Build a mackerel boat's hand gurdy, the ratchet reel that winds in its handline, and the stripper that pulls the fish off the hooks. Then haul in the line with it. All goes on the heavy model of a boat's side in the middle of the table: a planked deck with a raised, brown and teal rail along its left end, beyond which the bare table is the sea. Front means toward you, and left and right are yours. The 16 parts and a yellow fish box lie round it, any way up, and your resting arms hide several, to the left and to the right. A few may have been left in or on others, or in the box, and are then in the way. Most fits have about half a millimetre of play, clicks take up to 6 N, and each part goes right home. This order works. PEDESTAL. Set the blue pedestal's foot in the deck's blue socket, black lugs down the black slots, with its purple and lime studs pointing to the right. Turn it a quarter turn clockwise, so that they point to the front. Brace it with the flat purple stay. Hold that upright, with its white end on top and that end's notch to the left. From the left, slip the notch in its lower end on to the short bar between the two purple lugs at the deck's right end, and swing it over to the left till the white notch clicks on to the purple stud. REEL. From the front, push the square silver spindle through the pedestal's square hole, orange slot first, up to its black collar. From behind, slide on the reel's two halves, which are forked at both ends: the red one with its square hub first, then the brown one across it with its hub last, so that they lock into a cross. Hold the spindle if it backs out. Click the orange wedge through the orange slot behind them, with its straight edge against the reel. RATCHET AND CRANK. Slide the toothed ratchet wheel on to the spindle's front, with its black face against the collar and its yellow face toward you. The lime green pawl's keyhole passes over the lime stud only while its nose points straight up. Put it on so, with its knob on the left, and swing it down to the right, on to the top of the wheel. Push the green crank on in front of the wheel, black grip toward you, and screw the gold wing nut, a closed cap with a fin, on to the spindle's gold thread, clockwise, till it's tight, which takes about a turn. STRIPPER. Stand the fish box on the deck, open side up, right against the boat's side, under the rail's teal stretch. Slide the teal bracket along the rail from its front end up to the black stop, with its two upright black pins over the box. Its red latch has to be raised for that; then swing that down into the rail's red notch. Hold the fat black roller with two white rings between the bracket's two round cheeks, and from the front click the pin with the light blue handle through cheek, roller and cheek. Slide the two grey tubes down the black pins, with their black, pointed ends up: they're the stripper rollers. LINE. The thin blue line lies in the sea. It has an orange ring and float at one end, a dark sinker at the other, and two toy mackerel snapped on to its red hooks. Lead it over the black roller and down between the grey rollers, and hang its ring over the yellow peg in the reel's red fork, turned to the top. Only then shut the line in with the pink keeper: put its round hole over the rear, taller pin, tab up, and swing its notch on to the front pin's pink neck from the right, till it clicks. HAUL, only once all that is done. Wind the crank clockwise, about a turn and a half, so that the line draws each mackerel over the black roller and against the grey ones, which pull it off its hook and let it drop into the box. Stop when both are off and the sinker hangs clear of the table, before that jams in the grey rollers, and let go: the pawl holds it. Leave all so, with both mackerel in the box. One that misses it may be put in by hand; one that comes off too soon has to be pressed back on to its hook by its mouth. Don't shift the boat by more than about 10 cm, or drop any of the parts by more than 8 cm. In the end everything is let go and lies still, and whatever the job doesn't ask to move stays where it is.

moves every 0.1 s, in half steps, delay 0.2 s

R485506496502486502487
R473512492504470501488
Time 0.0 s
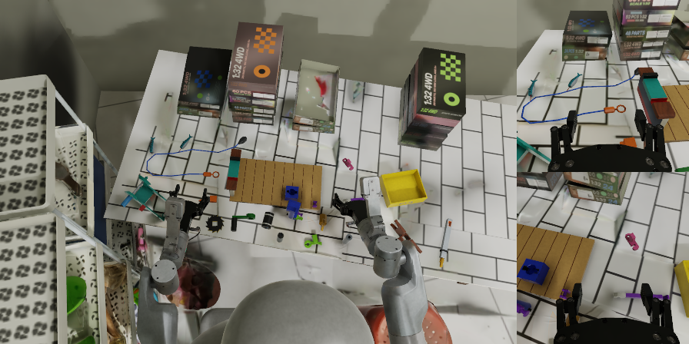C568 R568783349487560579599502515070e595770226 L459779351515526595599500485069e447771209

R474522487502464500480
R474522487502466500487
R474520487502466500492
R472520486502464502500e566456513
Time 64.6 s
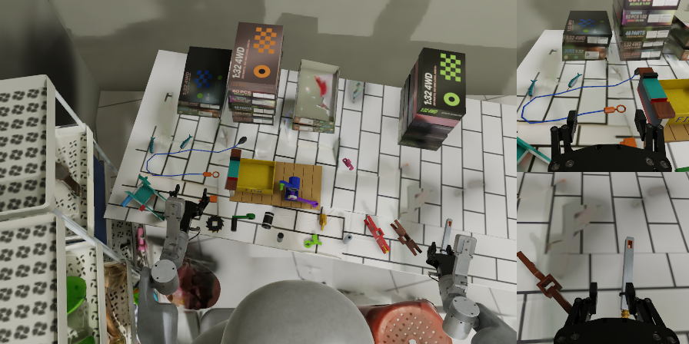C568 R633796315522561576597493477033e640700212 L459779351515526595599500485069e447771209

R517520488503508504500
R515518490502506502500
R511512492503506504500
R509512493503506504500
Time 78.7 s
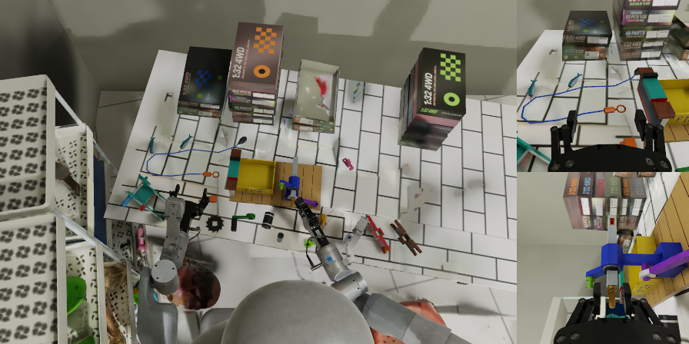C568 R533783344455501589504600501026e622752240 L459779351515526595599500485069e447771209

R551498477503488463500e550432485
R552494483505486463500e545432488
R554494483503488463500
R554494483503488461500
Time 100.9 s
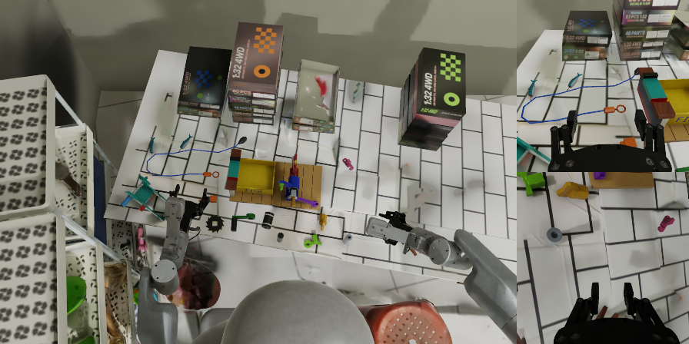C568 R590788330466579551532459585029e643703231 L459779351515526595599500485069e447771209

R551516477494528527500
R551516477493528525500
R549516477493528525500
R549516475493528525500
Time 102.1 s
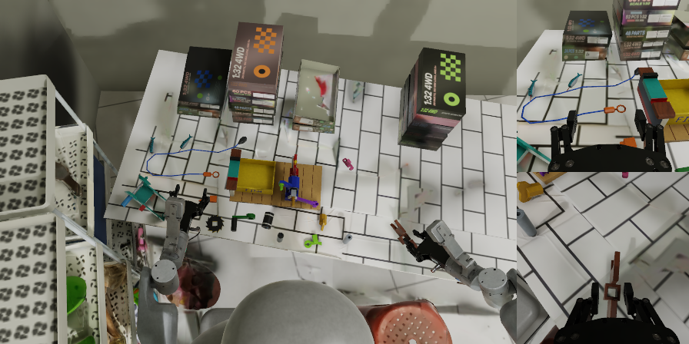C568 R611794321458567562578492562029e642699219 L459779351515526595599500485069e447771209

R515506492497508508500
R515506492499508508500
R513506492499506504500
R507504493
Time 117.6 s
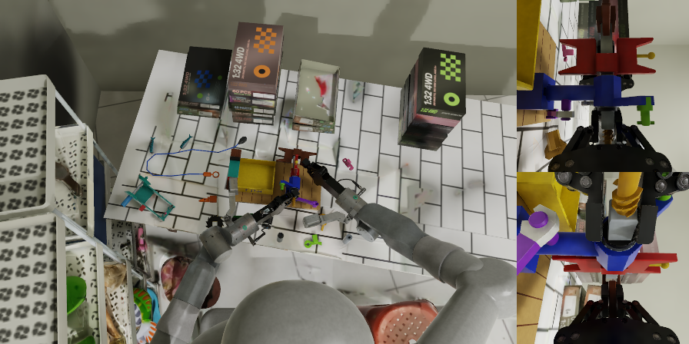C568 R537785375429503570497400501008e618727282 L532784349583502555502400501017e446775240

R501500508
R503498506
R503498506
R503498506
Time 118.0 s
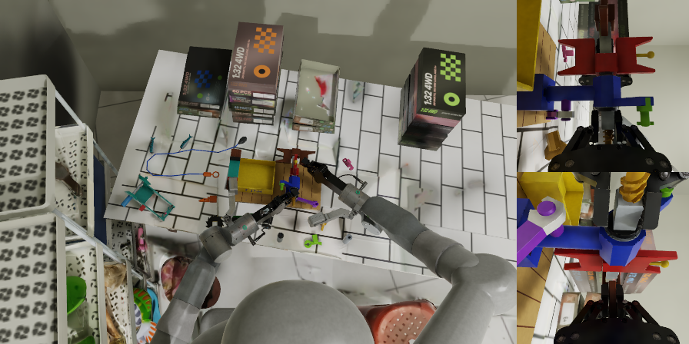C568 R537785376423503564496400500008e616727284 L532784349583502556502400501017e446775240

R503498504
R505498505
R505498505
R505498505
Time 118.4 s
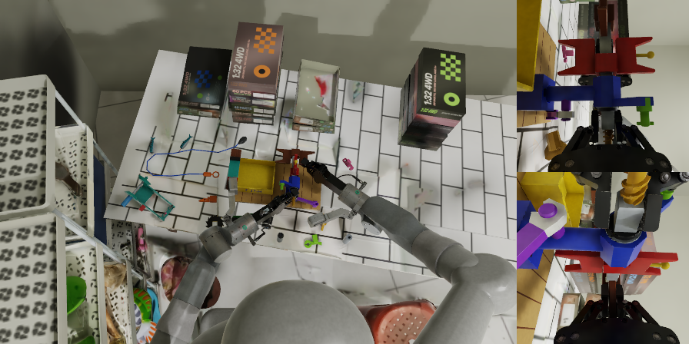C568 R536785376423503564496400500008e616727284 L532784349583502556502400501017e446775240

R503498504
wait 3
R498500500498496502493
R496500501498490502493
R496500497498492502493
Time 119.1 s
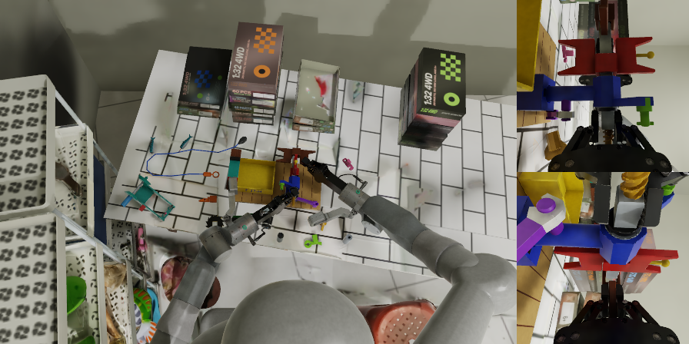C568 R537785376423503564496400500008e615727284 L532784349583502556502400501017e446775240

R497502492
R498502488
R500502486
R499502490
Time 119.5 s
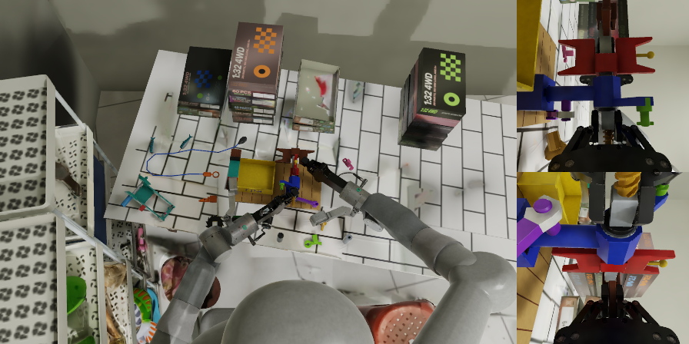C568 R536784376421502561498400500008e615727284 L532784349583502556502400501017e446775240

R497502494
R497502494
R497502494
R497502496
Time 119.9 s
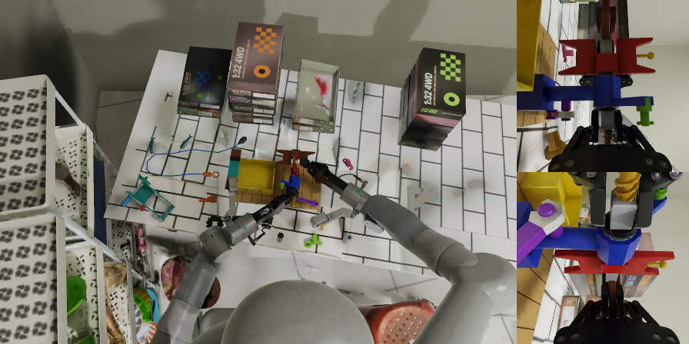C568 R537784375421502561497400500008e615727284 L532784349583502556502400501017e446775240

R497502496
hold
hold
hold
R499500492502502498493
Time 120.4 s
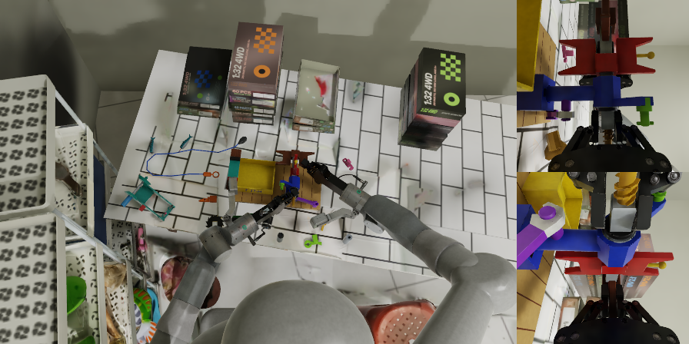C568 R536785375421502561498400501008e616727284 L532784349583502556502400501017e446775240

R498498484503502496493
R498498486
R501498490
R500498488
R498498486
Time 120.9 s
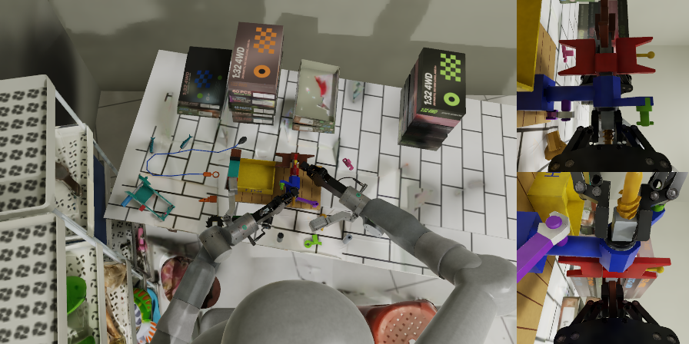C568 R536785373421503562496400499008e617727283 L532784349583502556502400501017e446775240

R498500488
R498500488
R496500486
R496500484
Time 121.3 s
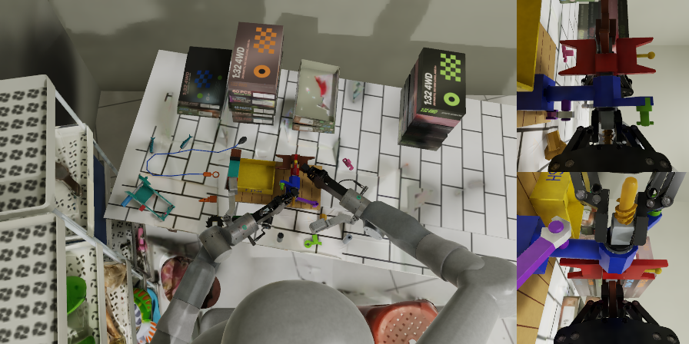C568 R536784371422503562496400499008e618726282 L532784349583502556502400501017e446775240

R494500487
R495500493
R495500495
R497500496
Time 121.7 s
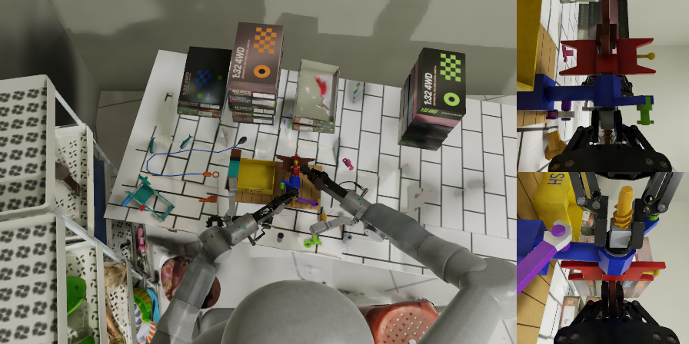C568 R536784370422503562496400499008e619726281 L532784349583502556502400501017e446775240

R497500496
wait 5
R499500492
R500498486500502498493
R500498484
R500498488500500498493
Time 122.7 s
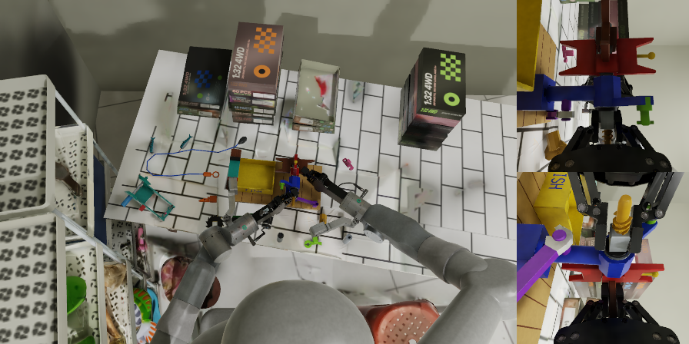C568 R536784368421503562495400499008e620726281 L532784349583502556502400501017e446775240

R501498490
R501498490
R501500492
R499500494
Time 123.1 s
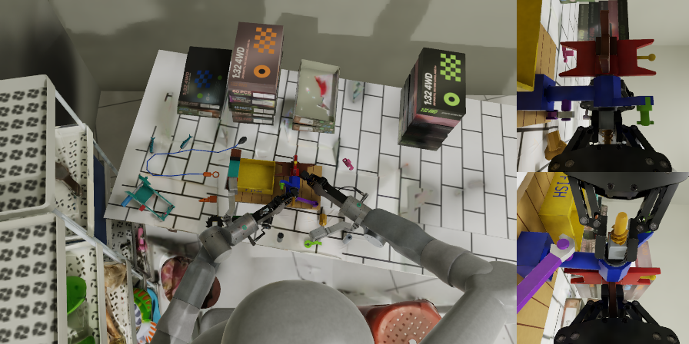C568 R536784365422504562494400499008e621725279 L532784349583502556502400501017e446775240

R499500496
R497500496
R497500496
R497500496
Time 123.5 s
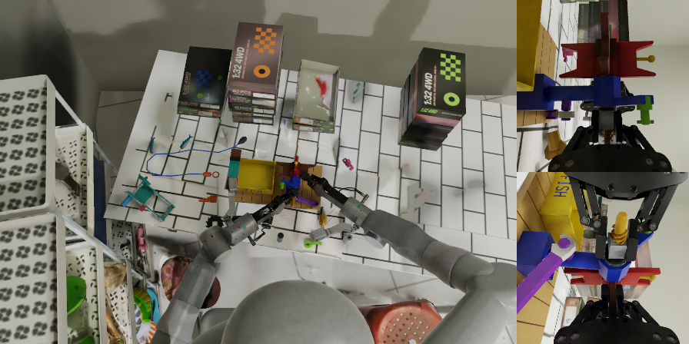C568 R536784365422504562494400499008e622724279 L532784349583502556502400501017e446775240

R497500496
R497500496
R497500496
R497500496
R497500496
R497500496
R497500496
R497500496
R500500498
R500500500
R500500500500500500515 L483498476500500500506
R500500500500500500515 L465498452500500500506
R502500502500502500512 L461502433498502500505
R528500486 L462510455493502507500
R552498467 L459512481490500515500
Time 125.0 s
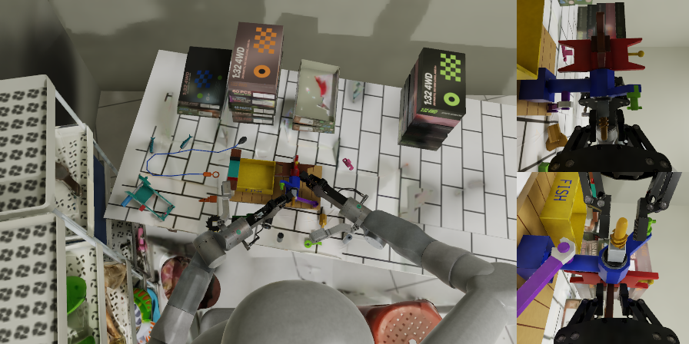C568 R535784364421504561494400499020e622724278 L526782345582502557502400500022e442775235

R551502471 L471504494494498513500
R530498480491504507500 L476506515490498519500
R517494480484506514500 L471514540484496528500
R514496484487504510500 L480498535490496519500
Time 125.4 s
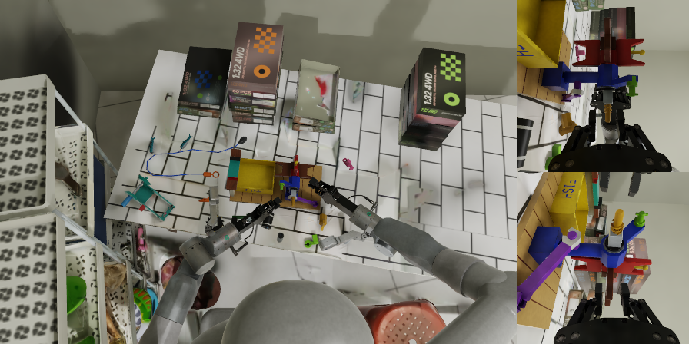C568 R542784359422504562495400501021e626722274 L518784343580513558511401507023e438774231

R504496487483506512500 L484492532494500519500
R498494488475508522500 L483502537491506525500
R494494485471508526500 L480492545498510529500
R498496484471508524500 L482490543500514530500
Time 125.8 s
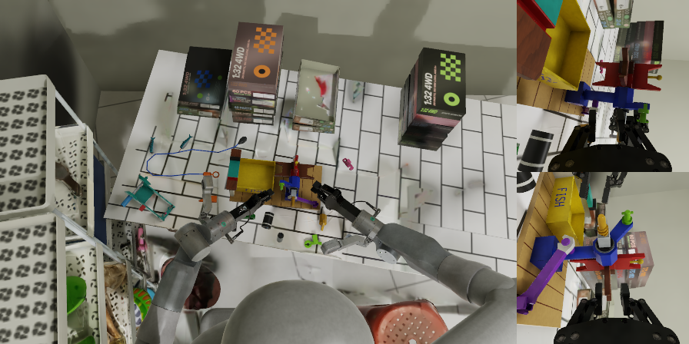C568 R543783355423504564506401513021e629721271 L513786351575532558528405516023e437773238

R496494482471508524500 L487492536502520530500
R496494482471508524500 L489490536506522529500
R494494483471508526500 L490490534506524529500
R496494484471508526500 L492490531506526527500
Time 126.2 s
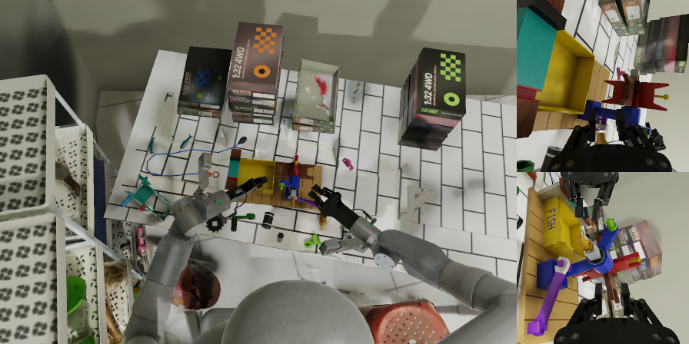C568 R542781352426504567525409533021e631721268 L508785359572547551548413513023e434770253

R496494482471508524500 L492488531508528527500
R496494482471508524500 L492490529508530529500
R494494483471508524500e509504479 L494488527508530529500
R496494482471508524500e509504479 L494488527508530529500e478434574
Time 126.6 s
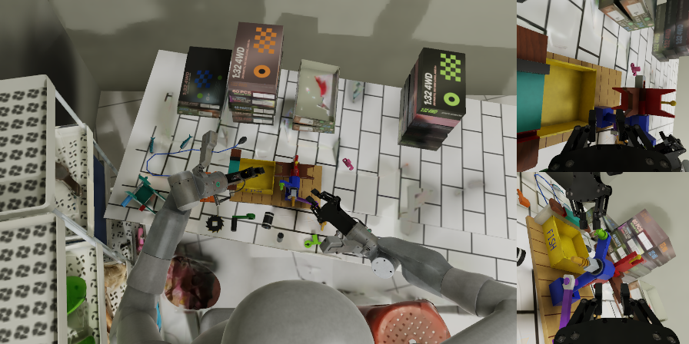C568 R540780348429505570543424549021e632721266 L505783366570559541565424499023e432762268

R496494482469508526500 L492488527508530527500e477426572
R496496482469506526500 L486490528508532529500
R494494483471506524500 L487490524508532529500
R496494482471508524500 L492490519508532527500
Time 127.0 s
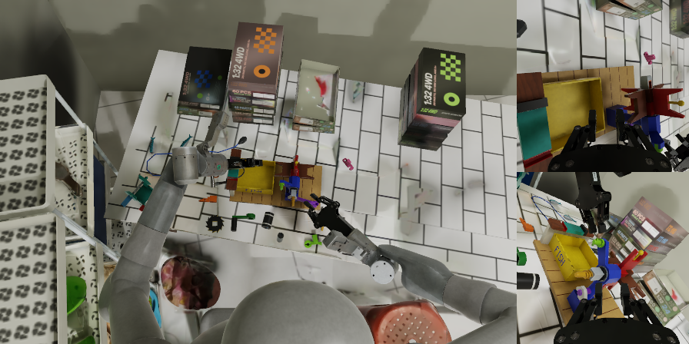C568 R539778344432507573558446560021e634721262 L503781372564570531576438481023e429750282

R494494483471508526500 L482496517508532529500
R494496483471508524500 L472498516506530529500
R493494481471508524500 L471500510506530529500
R493492481471506526500 L469502506506530529500
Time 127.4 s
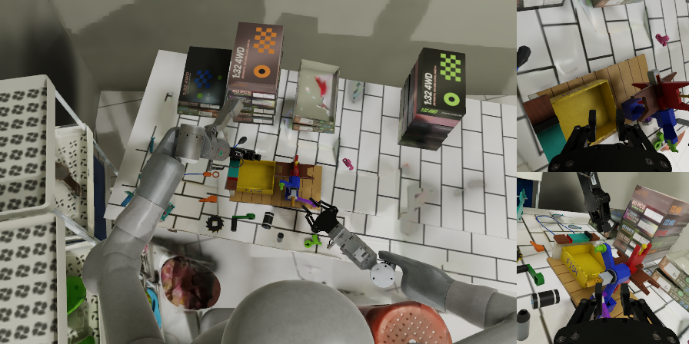C568 R537777341434510574570471566021e635720260 L502779375558579521579453460023e427733293

R494494483471506526500 L471506498504532528500
R496494482471508524500 L471506494502532528500e521418523
R493494481471508524500 L466508490501530526500e521422519
R493494481471506524500 L460508491504530528500
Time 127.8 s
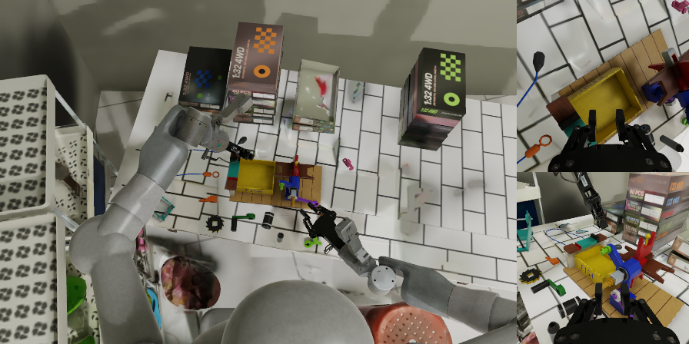C568 R536776337435514575576499565021e636719258 L497779376547587513575468441023e429716299

R494494483471506526500e505502479 L460512485504532528500
R494492483471508526500e505502479 L463514479501532526500
R493496481469508524500 L458518475499532524500
R493496479469506524500 L458520471499532524500
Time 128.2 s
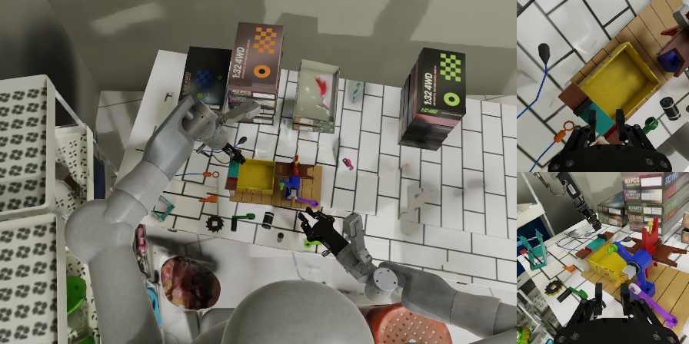C568 R534774333436518575576527559021e637719255 L491781374534594506563482425023e432704302

R493494481471506524500 L457520467501532524500
R494494483471506524500 L457520463499532522500
R492494483471508526500 L453522464499530522500e499468496
R493494481471508526500 L451522466499530524500
